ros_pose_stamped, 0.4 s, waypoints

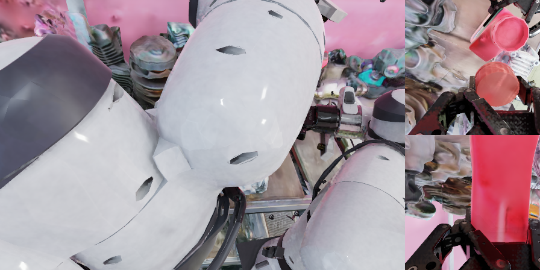R 357 -352 145, 43 87 -23, -90 44 -2, 58. L 366 -291 287, 1 1 -100, -97 -23 -1, 56. Camera -107 -6 698, 59 -21 -78, -21 -97 10
right_pose: {position: {x: 0.3571, y: -0.3515, z: 0.1455}, orientation: {x: -0.420, y: 0.662, z: 0.323, w: 0.530}}
right_gripper: {position: 0.0578}
left_pose: {position: {x: 0.3659, y: -0.2910, z: 0.2870}, orientation: {x: -0.785, y: 0.619, z: -0.001, w: 0.006}}
left_gripper: {position: 0.0561}

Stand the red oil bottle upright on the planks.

right_pose: {position: {x: 0.3571, y: -0.3513, z: 0.1426}, orientation: {x: -0.420, y: 0.662, z: 0.322, w: 0.531}}
right_gripper: {position: 0.0200}
left_pose: {position: {x: 0.3515, y: -0.3113, z: 0.2901}, orientation: {x: -0.805, y: 0.593, z: 0.001, w: -0.001}}
left_gripper: {position: 0.0158}
